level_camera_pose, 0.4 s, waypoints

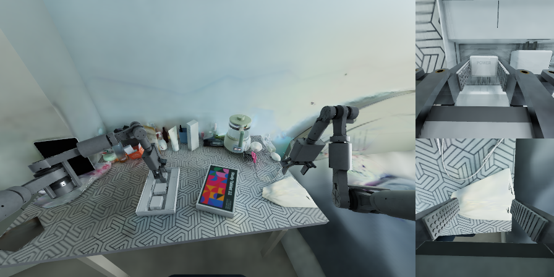R 411 533 456, 0 100 3, 100 0 0, 81. L -244 626 515, 18 98 1, 6 0 -100, 42. Base. Camera 650, 0 58 81, 100 0 0
R603633364500600503600500500081 L439656379518598501506500400042 B500500500

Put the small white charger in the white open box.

R603633364500600504600500500081 L439656378517599500506499400056
